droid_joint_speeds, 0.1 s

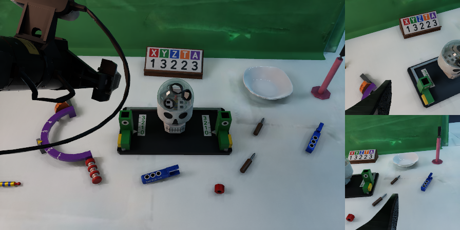R joints 3 0 1 0 14 6, 184 -289 174, 98 5 -20, 3 -99 -10, 100. L joints -21 76 -59 1 26 -1, 369 162 244, 73 -26 -63, -35 -94 -1, 100. Camera 17 30 537, 67 -1 -75, 1 -100 3

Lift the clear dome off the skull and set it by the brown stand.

[0.00, 0.00, 0.00, 0.00, 0.00, 0.00, 0.00, -0.18, 0.51, -0.37, 0.08, 0.09, -0.14, 0.00]
